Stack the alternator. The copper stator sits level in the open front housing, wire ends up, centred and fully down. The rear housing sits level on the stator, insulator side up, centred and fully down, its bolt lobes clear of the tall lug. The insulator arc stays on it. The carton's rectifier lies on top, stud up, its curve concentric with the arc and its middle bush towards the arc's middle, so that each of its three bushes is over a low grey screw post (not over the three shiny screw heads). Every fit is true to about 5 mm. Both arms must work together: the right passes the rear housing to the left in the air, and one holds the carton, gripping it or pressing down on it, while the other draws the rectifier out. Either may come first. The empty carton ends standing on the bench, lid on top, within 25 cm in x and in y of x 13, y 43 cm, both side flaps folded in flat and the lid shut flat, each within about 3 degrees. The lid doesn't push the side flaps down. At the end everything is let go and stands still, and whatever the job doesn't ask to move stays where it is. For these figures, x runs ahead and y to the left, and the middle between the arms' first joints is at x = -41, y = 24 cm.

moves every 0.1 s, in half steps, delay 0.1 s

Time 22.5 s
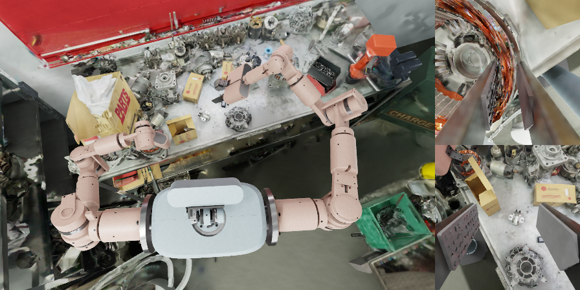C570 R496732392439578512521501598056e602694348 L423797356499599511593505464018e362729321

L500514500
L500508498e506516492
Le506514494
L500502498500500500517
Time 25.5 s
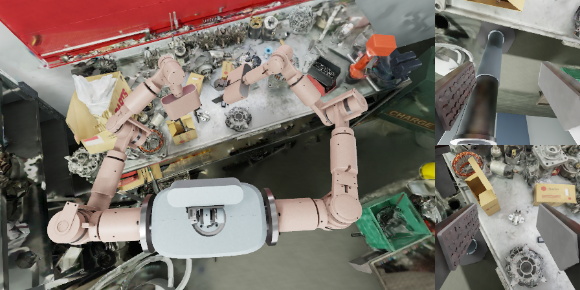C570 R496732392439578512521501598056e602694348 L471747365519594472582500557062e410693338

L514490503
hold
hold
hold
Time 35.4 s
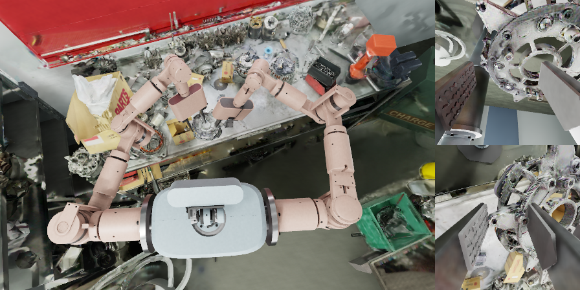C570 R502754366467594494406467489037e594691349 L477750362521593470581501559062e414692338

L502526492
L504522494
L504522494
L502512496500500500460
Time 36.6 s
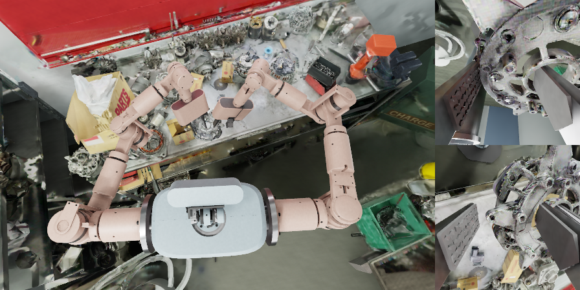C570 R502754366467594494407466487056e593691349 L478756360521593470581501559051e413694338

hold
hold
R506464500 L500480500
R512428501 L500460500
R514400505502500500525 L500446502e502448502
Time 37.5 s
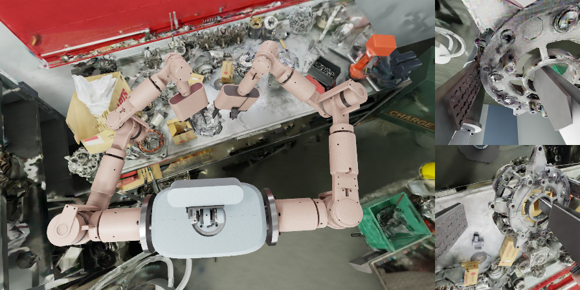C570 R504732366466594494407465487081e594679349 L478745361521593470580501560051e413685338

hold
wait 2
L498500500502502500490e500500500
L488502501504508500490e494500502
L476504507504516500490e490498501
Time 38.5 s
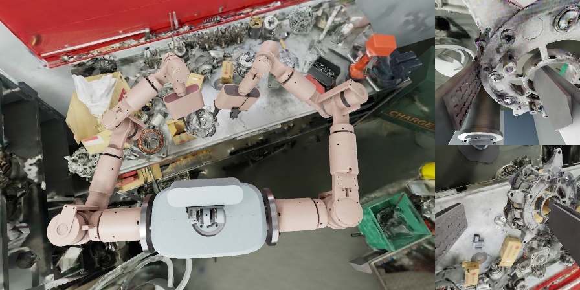C570 R504732366466594494407465488081e594679349 L468746362514595472592497538051e408685339

L421512512510544502490e458502504
L415514512508546504490e456500504
L411514510508548506490e454500504
L408512507506550506490e452502502
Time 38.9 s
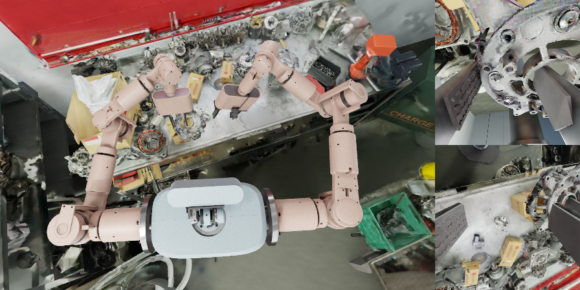C570 R504732366466594494407465488081e594679349 L451749364503597475600498503051e399685340

L406512505502552506490e450502499
L406512503500550506490e450502499
L408512499500548506490e450504497
L410510497498546506490e450504495
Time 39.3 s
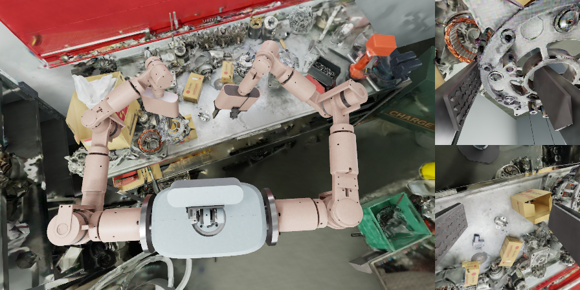C570 R504732366466594494407465488081e594679349 L433751365490597477594501465051e390686339

L416510496494544506490e456502496
L424508494494542506490e462500496
L432506493494536506490e464502494
L440504493494530506490e470502495
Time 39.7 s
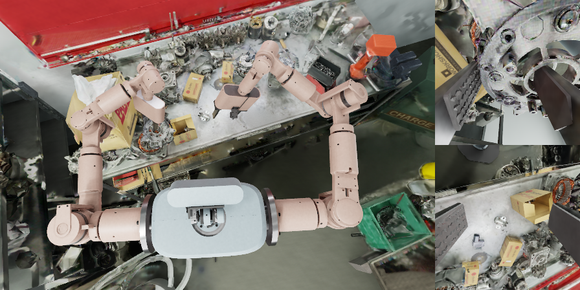C570 R504732366466594494407465488081e594679349 L417753363480595478578502437051e382686339

L452504494494524504490e474502495
L464504496496518502490e480502497
L478502497498510502490e488500497
L490500499e496500500
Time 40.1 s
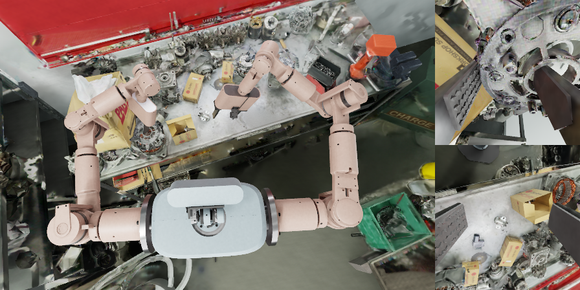C570 R504732366466594494407465488081e594679349 L410754362475594477569501427051e378686338

hold
hold
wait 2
L499546514e506532500
L494632534e516590499
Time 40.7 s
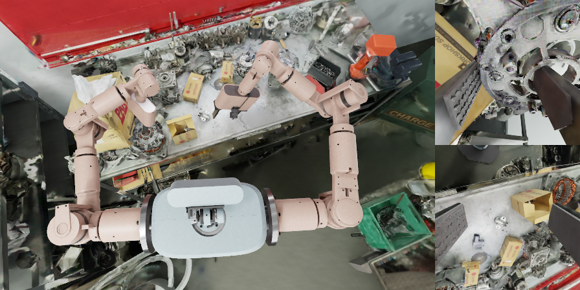C570 R504732366466594494407465488081e594679349 L409756364474594478568502427051e378690338

L491658530e518606493
L494590508e510562495
L498524498
hold
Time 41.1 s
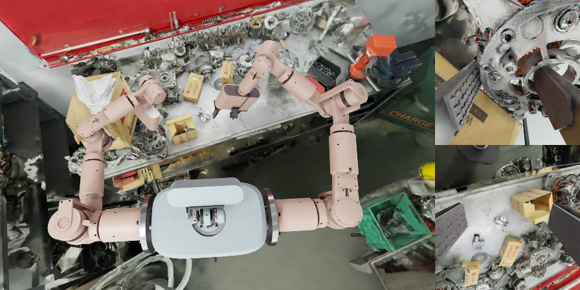C570 R504732366466594494407465488081e594679349 L408776368475594478568501427051e380702337

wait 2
L500506500
L498510502
L492516504
L490522503
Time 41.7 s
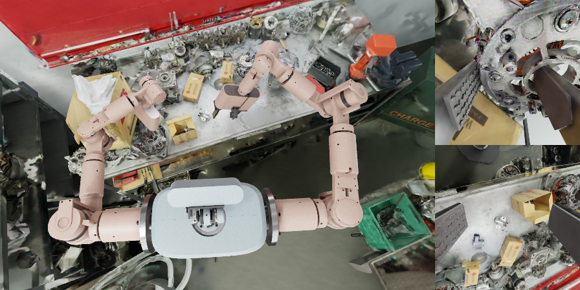C570 R504732366466594494407465488081e594679349 L408778368475594478568501427051e380703337

L486522503
L482520503
L482518503
L482520501
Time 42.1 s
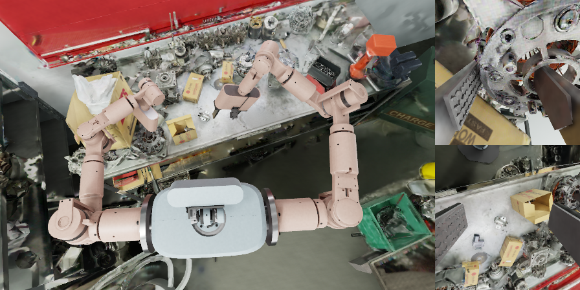C570 R504732366466594494407465488081e594679349 L405782369475594478568501427051e379705336

L490524499
L496526500
L498522500
L498516500
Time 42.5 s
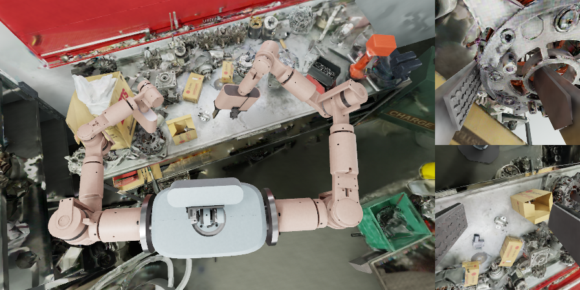C570 R504732366466594494407465488081e594679349 L403787369475594478568501427051e378707335

L500514500
L500514500
L500508500
hold
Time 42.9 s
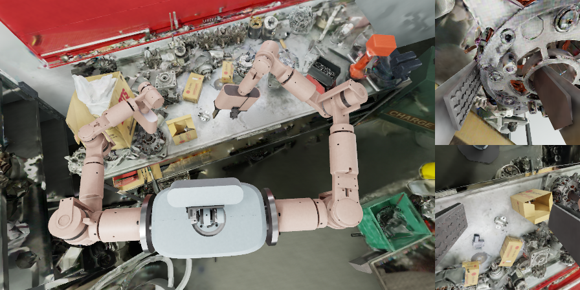C570 R504732366466594494407465488081e594679349 L403789369475594478568501427051e378708335

L500502498500500500514
L500502500500500500510
L500502500500500500505
hold
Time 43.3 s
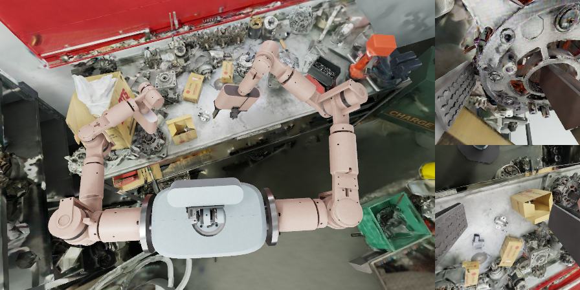C570 R504732366466594494407465488081e594679349 L403789369474594478568501427062e378708335

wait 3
L504488502
L506476504
L520456509500506500500
L532442510502512498500
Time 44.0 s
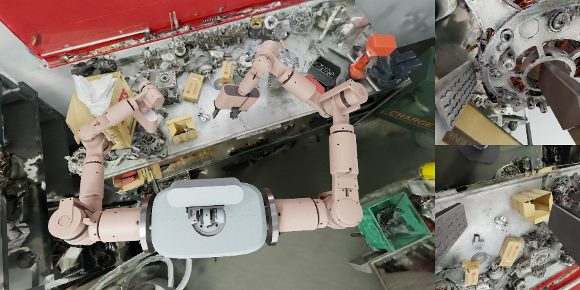C570 R504732366466594494407465488081e594679349 L404785369474594478567501426061e380705336

L548436508502522496500
L558436505502532494500
L562444499504536494500
L560452497504536494500
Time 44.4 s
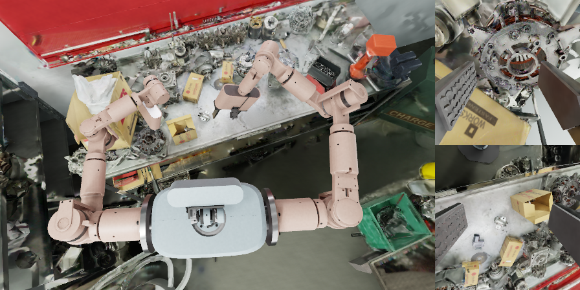C570 R504732366466594494407465488081e594679349 L415772370474595485551501414061e384699338

L558456495502536494500
L558458495502538492500
L558460495504538492500
L558460495504536494500
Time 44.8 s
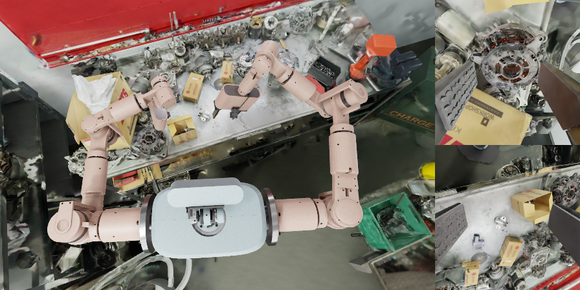C570 R504732366466594494407465488081e594679349 L427764369476597494526500403061e388694339

L536474498502520496500
L512490499
hold
hold
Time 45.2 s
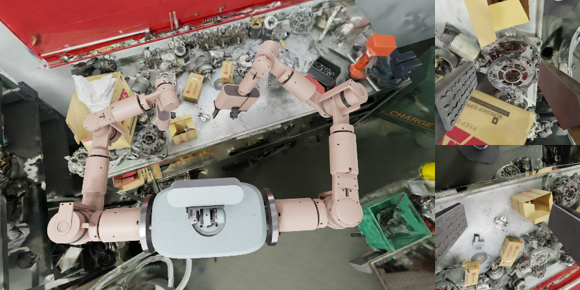C570 R504732366466594494407465488081e594681349 L431761369477597497517501401061e390692339

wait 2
R490504501496506502500e496508502
R466518502483518511500e492534504
R434536505469534524500e490570503
R413554512452548534500e488604499
R405570521438560537500e482626491
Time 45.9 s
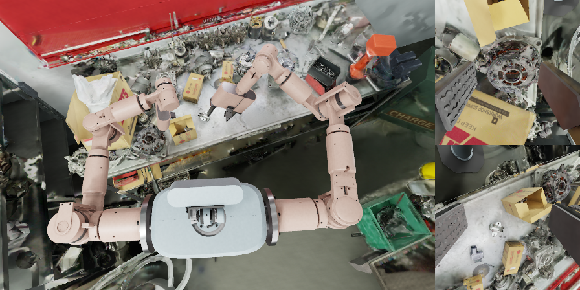C570 R493738369450585485414452517081e592692348 L431761369477597497517501401061e390692339

R408588531426570534500e479640479
R422604540420576532500e480644465
R442620545419576526500e482640453
R464632542423570518500e483626447
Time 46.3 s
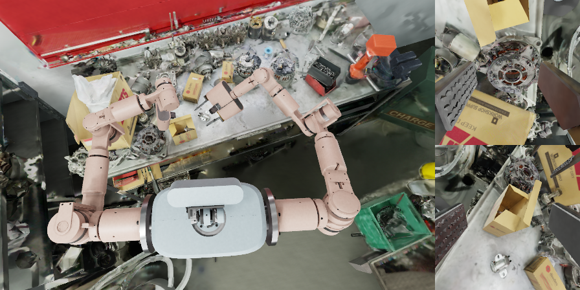C570 R477758378422560480452464580081e589718343 L431761369477597497517501401061e390692339

R480628531431562513500e485606447
R491610518445548509500e490580453
R498572508468528504500e494548470
R500530500488510501500e497518488
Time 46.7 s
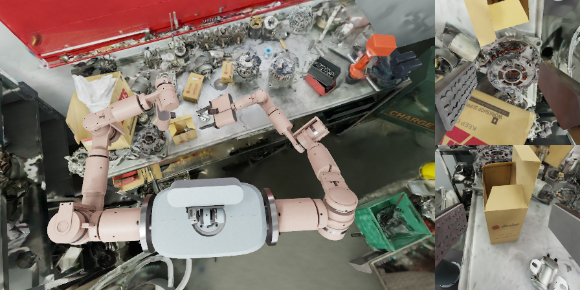C570 R475781382413548488486499599081e586735335 L431761369477597497517501401061e390692339

R500504500
hold
hold
hold
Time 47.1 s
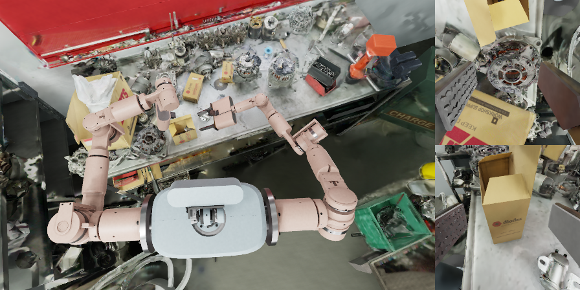C570 R475780382413547488487499599081e586737334 L431761369477597497517501401061e390692339

R496504498 L506502498500510500484
R492510496 L514504495500518498484
R486516493 L520506491502524496493
R482518493498502502500 L525508487502530494500
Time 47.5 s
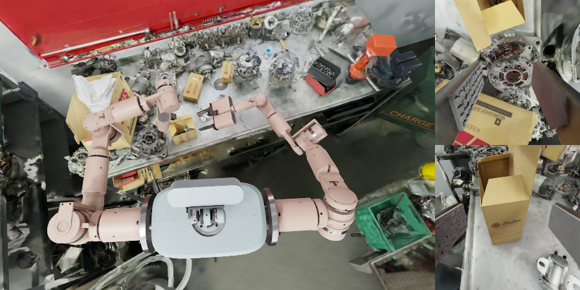C570 R473781383412547489487499599081e585737334 L433761368478597500506501400046e390693339

R488512493 L516506491502520496500
R486512493 L516506493502520496500
R482514495 L522506493502530494500
R486510497 L516504493502522496500
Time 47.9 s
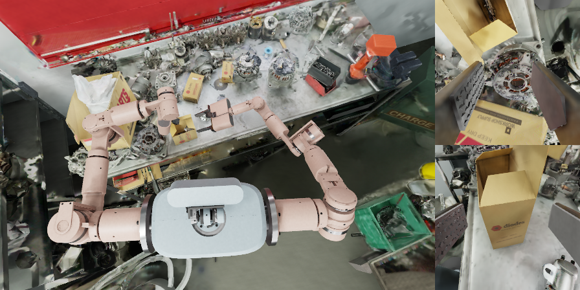C570 R470784381412546489487499599081e583738333 L438762366482598505486503401046e389694339

R484510497 L516506495502520496500
R478512497 L522508495502530496500
R484506497 L516506495502520496500
R484506497 L516504497502520496500
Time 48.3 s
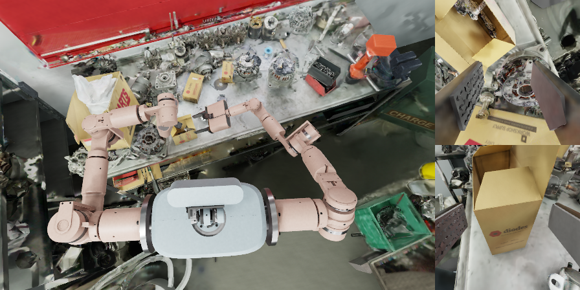C570 R467786381412546489487500599081e579738332 L441763365486599509471505404046e388695339

R478510497 L522506499502530496500
R472512495 L528508499502534494500
R472512495 L528510501502534494500
R476510497 L528510503504534494500
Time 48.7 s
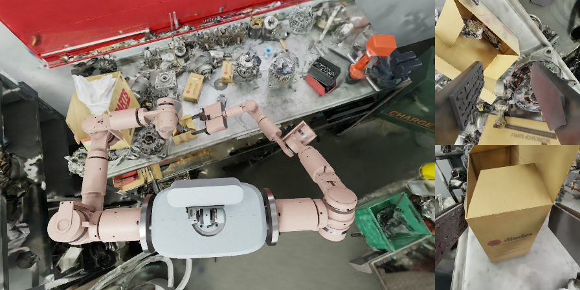C570 R463789380412546489487500599081e575738332 L446765365492599513449508414046e387697339

R480508497 L528508507504534494500
R490504498500500500460 L526508509502534494500
R496502498500500500460 L526508509502534494500
R500500500500500500460 L516506507502518496500
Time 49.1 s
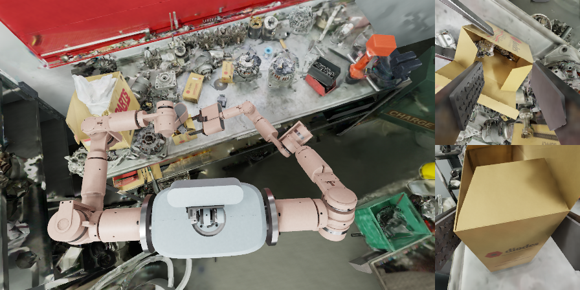C570 R460790379412546489487500599073e572737332 L452766366500599517429512431046e385698338

R500500500500500500460 L516506509502518496500
R500500500500500500460 L521506511502528494500
L516504509500518496500
L514506509500518496500
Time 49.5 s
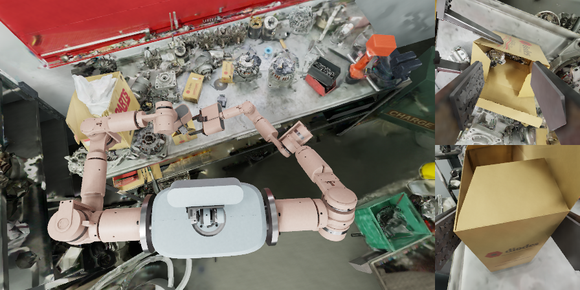C570 R460790379412546489487500599073e572737332 L455768368505598517420515441046e384700338

L521508513502528494500
L515506511502520496500
R502490500 L508496504502520496500
R506480498 L506488500502530496500
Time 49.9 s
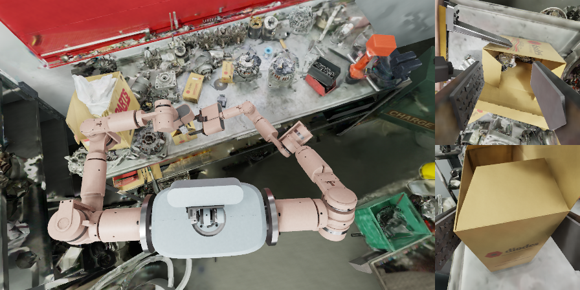C570 R460790379412546489487500599073e574738331 L458768370511598517411518457046e383700338

R518468495502508500490 L508478500502534494500
R528460495504518500490 L512472501502534492500
R536466492508528500490 L512470503502534492500
R541474490508534498490 L512472501502534494500
